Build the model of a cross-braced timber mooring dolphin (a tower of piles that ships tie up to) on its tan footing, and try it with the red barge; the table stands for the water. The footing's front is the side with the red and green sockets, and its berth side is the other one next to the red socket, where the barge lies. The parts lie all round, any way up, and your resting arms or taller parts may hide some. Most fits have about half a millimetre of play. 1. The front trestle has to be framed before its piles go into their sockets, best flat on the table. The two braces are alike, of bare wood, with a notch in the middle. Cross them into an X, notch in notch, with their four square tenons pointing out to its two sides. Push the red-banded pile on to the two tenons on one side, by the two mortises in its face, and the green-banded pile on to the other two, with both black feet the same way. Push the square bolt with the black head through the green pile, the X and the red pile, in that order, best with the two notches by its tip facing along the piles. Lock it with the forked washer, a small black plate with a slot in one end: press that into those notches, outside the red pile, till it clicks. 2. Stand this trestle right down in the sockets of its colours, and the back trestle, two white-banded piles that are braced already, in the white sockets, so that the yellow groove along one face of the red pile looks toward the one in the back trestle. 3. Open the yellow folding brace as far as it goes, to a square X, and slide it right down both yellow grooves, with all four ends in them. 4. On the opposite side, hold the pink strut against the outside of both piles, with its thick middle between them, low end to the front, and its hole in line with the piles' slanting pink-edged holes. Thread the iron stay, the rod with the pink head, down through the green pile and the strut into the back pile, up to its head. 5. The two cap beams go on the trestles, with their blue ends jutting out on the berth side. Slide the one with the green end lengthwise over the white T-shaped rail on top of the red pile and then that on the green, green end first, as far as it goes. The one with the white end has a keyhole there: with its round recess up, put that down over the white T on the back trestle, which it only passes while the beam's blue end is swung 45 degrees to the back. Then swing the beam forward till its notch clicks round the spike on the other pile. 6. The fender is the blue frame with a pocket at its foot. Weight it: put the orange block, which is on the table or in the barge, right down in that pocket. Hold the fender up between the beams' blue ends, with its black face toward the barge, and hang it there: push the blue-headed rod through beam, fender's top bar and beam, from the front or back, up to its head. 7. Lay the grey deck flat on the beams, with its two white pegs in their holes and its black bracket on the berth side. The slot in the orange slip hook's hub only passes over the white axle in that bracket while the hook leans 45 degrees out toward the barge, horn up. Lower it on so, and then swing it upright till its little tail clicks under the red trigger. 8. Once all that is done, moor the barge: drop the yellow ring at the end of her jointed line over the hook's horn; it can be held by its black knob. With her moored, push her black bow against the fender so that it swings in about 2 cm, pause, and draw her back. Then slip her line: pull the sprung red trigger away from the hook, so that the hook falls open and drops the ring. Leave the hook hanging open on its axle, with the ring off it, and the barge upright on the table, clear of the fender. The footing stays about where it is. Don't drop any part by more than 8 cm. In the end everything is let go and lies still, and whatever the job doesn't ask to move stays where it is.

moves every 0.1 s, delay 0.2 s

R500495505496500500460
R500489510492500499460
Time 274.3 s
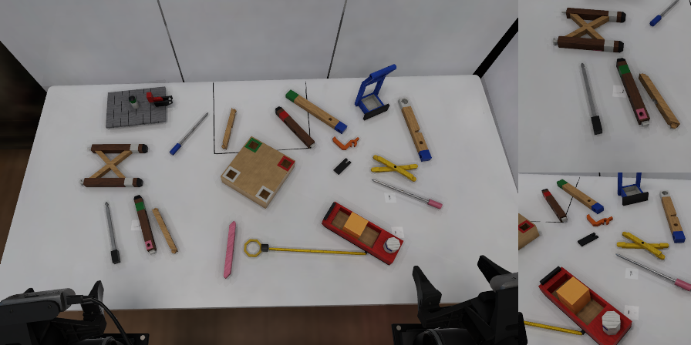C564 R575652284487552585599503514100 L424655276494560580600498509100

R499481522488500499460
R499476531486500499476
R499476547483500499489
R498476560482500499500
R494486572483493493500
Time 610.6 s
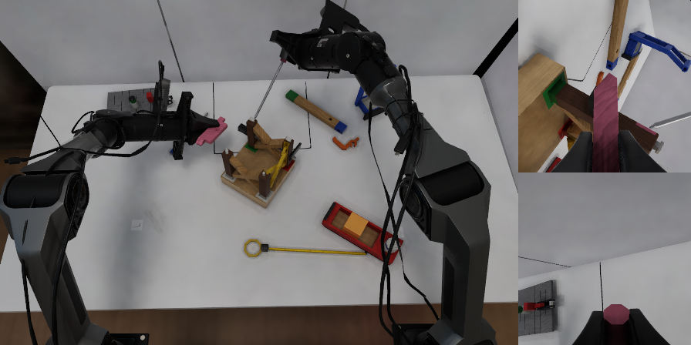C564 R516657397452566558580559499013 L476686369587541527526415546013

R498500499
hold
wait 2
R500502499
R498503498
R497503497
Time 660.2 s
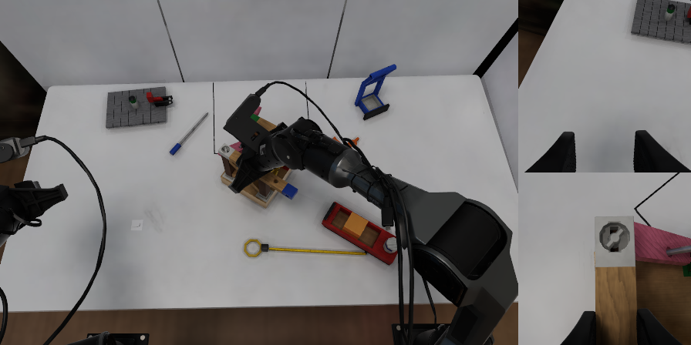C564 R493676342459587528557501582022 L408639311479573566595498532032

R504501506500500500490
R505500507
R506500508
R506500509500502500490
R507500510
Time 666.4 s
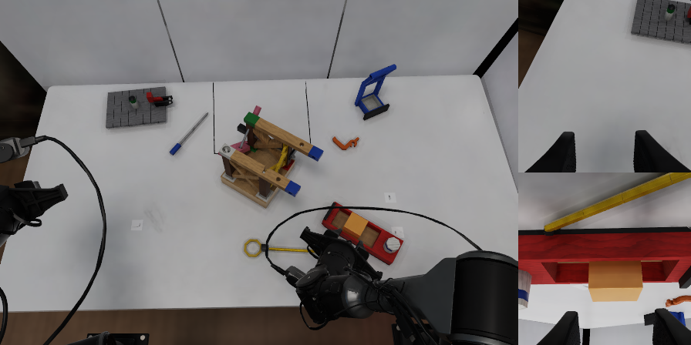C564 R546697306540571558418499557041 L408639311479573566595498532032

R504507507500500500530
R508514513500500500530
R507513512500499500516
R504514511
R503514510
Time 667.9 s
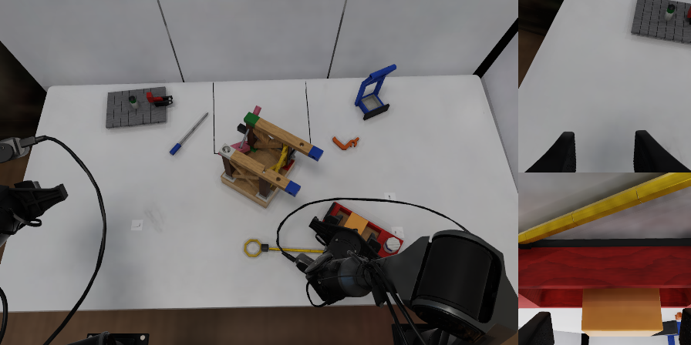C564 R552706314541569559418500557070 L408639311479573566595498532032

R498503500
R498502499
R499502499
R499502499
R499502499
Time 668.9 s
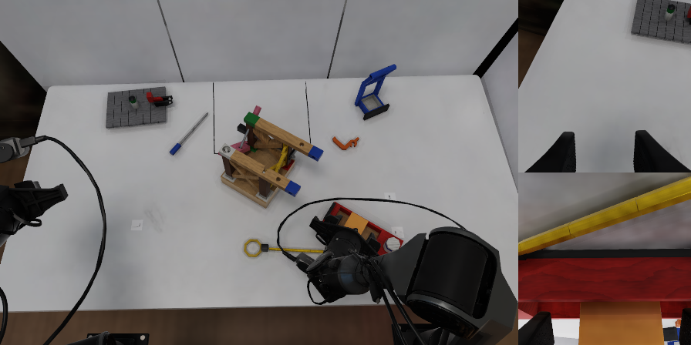C564 R552707315540570559418500557070 L408639311479573566595498532032

R499499500500500500460
R500499501500500500461
R500499501500500500461
R500499501500500500461
hold
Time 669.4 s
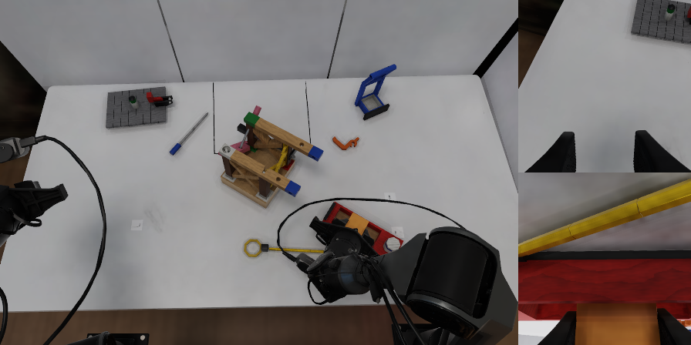C564 R552707315540570559418500557040 L408639311479573566595498532032

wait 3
R499494500
R500488500
R500483500
R500481499
R501476499500504501490
R501472499499506502490
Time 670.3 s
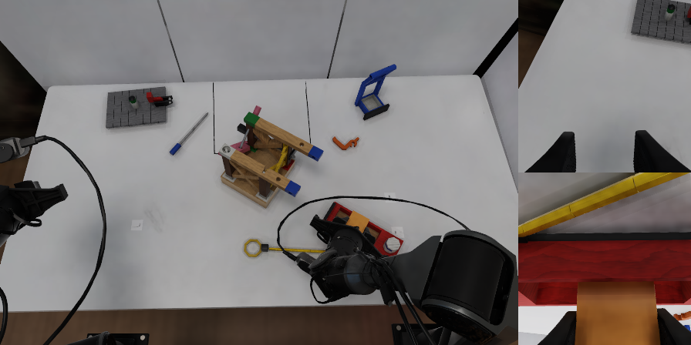C564 R552703315539571559417500556040 L408639311479573566595498532032

R502469497495512508490
R504469495491517512490
R502475493487523519490
R500481492485526523490
R495487497486529528490
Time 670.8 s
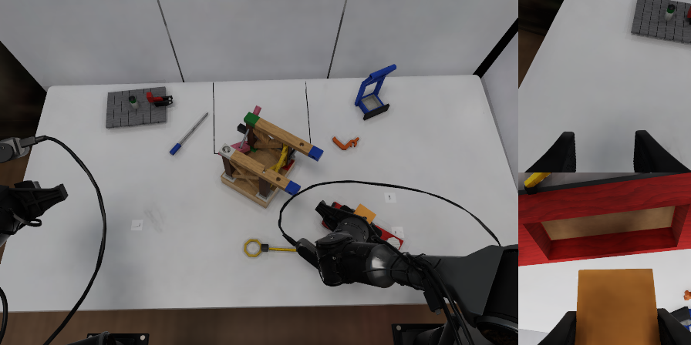C564 R553691314538580546429494570040 L408639311479573566595498532032

R491490502488530530490
R487493514491532531490
R483493524494533532490
R485494537498535531490
R487495545500536530490
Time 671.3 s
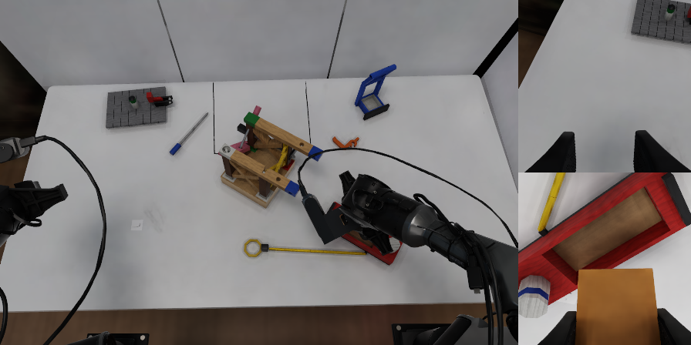C564 R552686317517597518471488595040 L408639311479573566595498532032

R495497555502537529490
R501497562504539528490
R510498570505539526490
R518499575506540524490
R527501576507539522490
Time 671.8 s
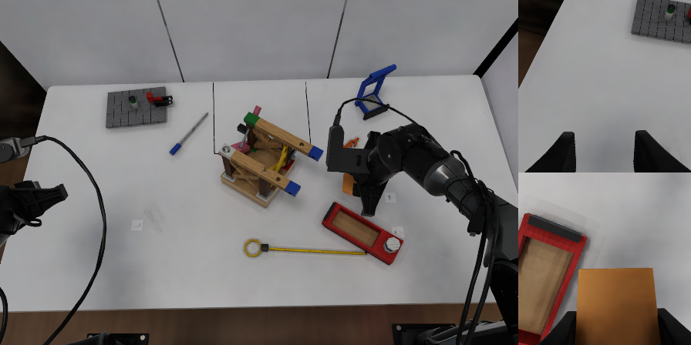C564 R552685338488598517529487595040 L408639311479573566595498532032

R532503576508538521490
R537506574508535518490
R540509573508533517490
R541512570508530515490
R541514569509528513490
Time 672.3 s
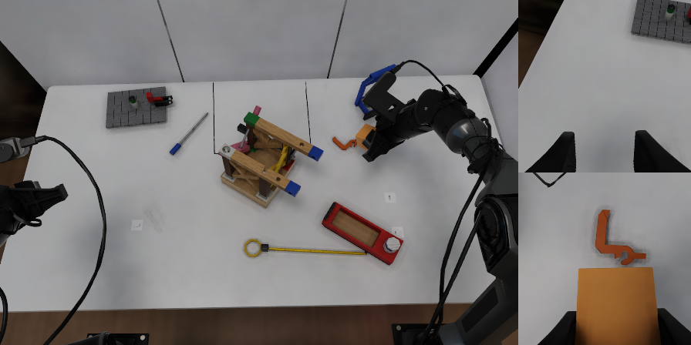C564 R566688368477591534574494567040 L408639311479573566595498532032

R530516563508523510490
R520517559507518508490
R503516549505510506490
R492515541503504503490
R490508526502502502490
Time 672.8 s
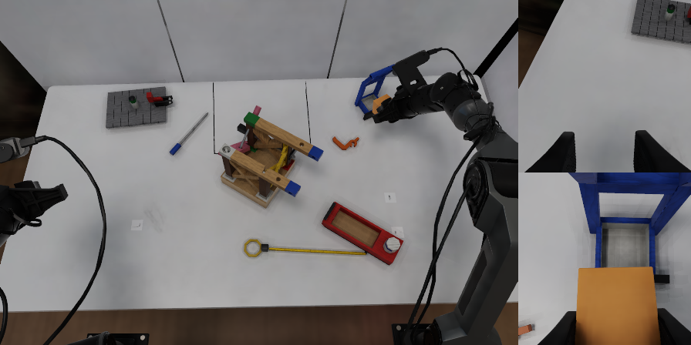C564 R578697391477586547590500543040 L408639311479573566595498532032

R492503514
R493499506
R495498504
R496498504
R496498504
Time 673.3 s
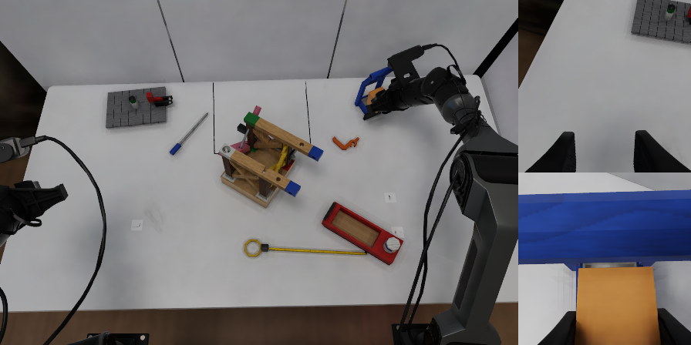C564 R577700397477585548591502541040 L408639311479573566595498532032

R497499503
R497500502
hold
hold
hold
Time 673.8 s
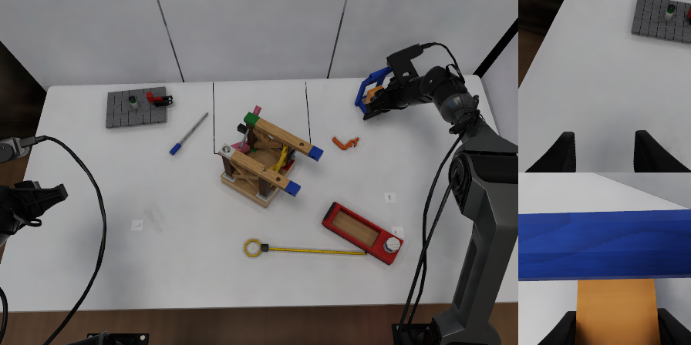C564 R576700398477584548591502541040 L408639311479573566595498532032

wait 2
R500500503
R499500506
R498501506
R497503504
R496504504
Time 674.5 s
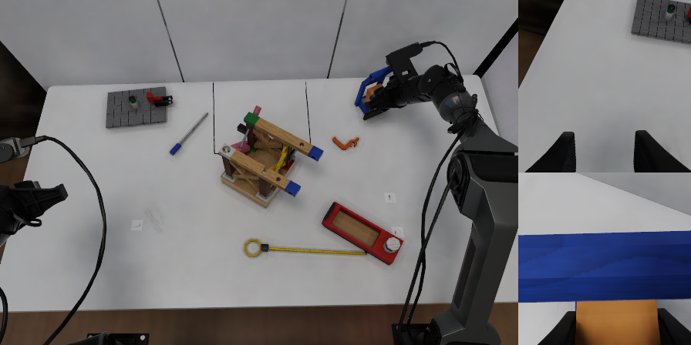C564 R576699400477584549591501541040 L408639311479573566595498532032

R497506502
R497508501
R498507499
R498504502
R498502505
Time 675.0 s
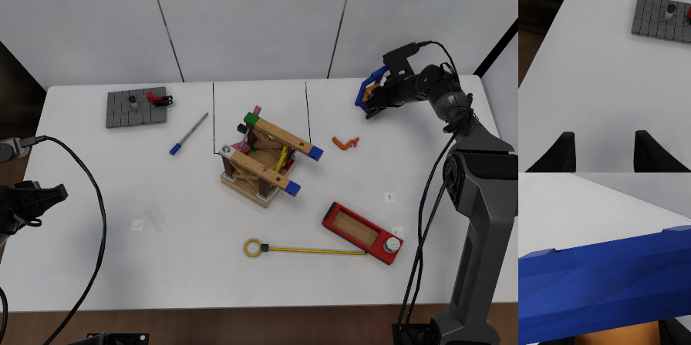C564 R575702401477584549591501541040 L408639311479573566595498532032

R498502505501500500490
R497502503501499501490
R499502501502500501490
R501502501503500501490
R502503500503501501490
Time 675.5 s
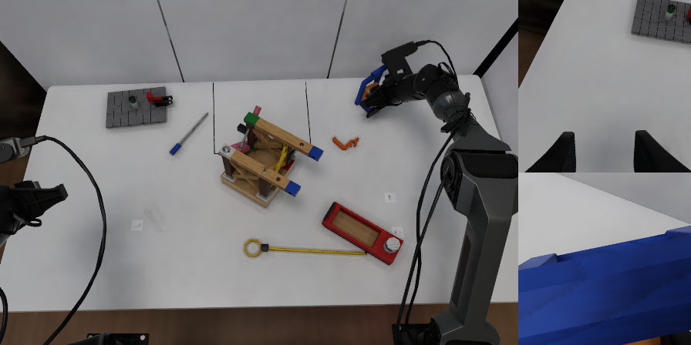C564 R574702402477584550591501541040 L408639311479573566595498532032

R501503498503500501490
R500503497502500502490
R501504497502500502490
R501504496
R502504495502501501490
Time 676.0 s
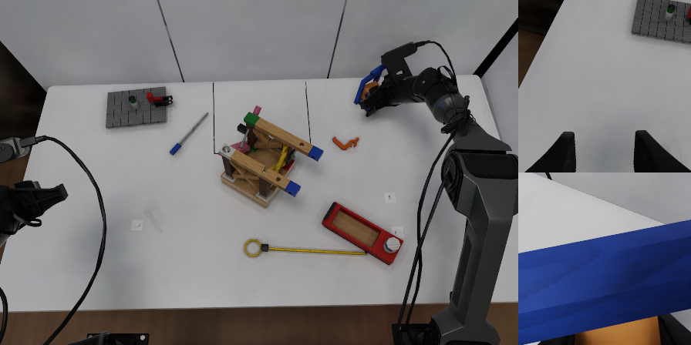C564 R574702403475581554591500542040 L408639311479573566595498532032

R502504495
R502504496501500502490
R502504496501500502490
R502504495
R502504495501500501490
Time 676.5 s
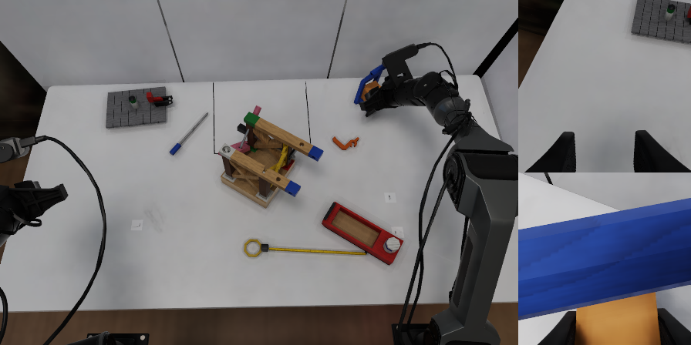C564 R574702403474579556591500542040 L408639311479573566595498532032

R502504495
R502504495501500501490
R501504496
R501504497501500501490
R501504497
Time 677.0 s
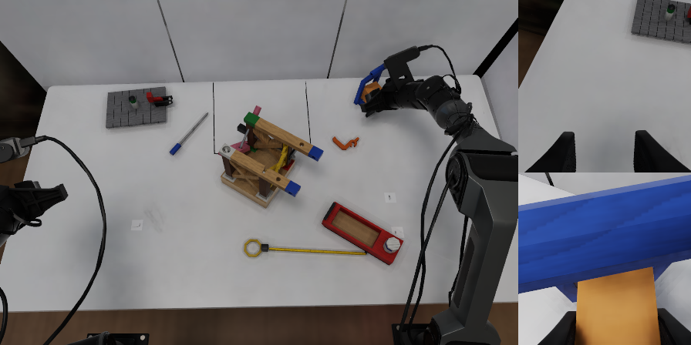C564 R574702402473577558591500541040 L408639311479573566595498532032

R501504498501500501490
R501504498
R501504498501500501490
R501504498
R501504498501500501490
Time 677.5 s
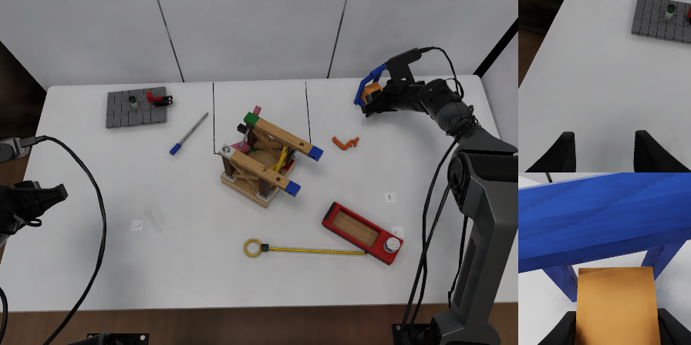C564 R574702402472575560591500542040 L408639311479573566595498532032

R501504498
R501504498501500501490
R500504498
R500504498501500501490
R500504498
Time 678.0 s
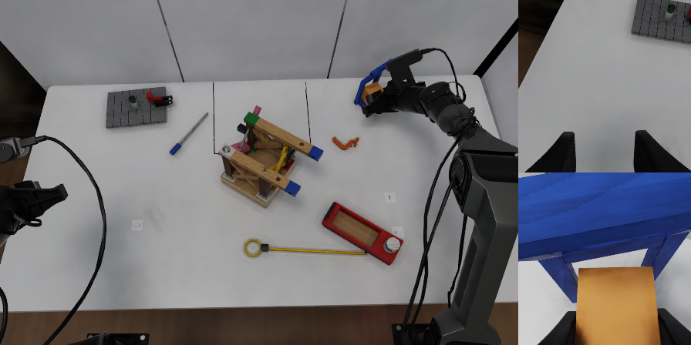C564 R574702402471574561591501541040 L408639311479573566595498532032

R500500500
hold
hold
hold
R501496499501499499490
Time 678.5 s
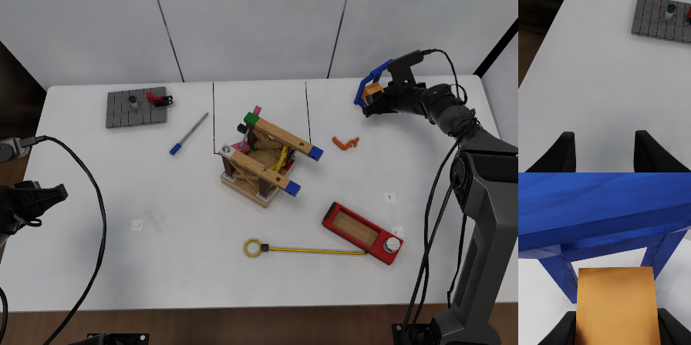C564 R574702402471573562591501541040 L408639311479573566595498532032

R502492499501498499490
R502492499501497500490
R502492500502496500490
R502492502502495500490
R502492503502495500490
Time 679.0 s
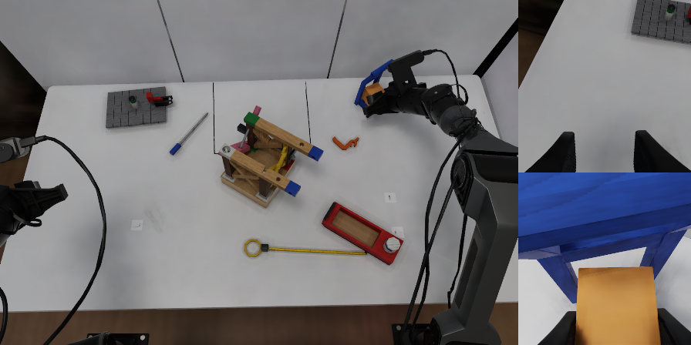C564 R575702401470573561591501543040 L408639311479573566595498532032

R501492504503495501490
R501492505503494500490
R501492505503494500490
R501492506503495501490
R501492506504495500490
